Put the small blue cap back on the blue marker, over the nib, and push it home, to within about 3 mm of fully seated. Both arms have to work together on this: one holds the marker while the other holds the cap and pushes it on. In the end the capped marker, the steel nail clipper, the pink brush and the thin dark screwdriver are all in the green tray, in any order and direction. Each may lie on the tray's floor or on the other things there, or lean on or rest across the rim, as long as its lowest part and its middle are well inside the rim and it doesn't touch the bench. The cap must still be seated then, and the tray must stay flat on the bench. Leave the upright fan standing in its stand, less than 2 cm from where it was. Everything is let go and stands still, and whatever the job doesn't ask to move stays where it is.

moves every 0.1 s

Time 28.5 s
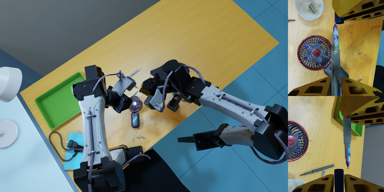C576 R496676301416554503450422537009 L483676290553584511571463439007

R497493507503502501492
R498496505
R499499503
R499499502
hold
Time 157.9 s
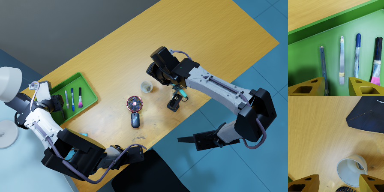C576 R510687326465588532578547459040 L397691296487585552597499525023

hold
hold
hold
hold
hold
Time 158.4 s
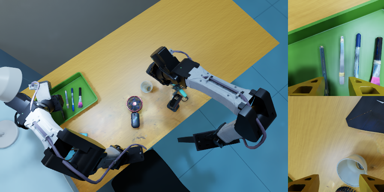C576 R510687326465588532578547459040 L397691296487585552597499525023

done
